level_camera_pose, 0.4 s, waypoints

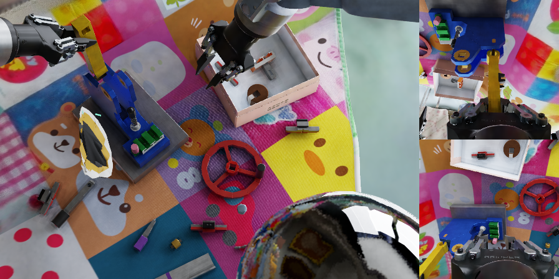R -9 877 483, -42 90 -7, 57 21 -79, 29. L -211 851 547, 54 70 47, -66 0 75, 20. Camera 1113, 0 92 39, 100 0 0
R498719371458590493557521421029 L447713387554570547434500575020

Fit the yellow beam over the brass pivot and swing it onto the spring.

L447715387553570547433500575000
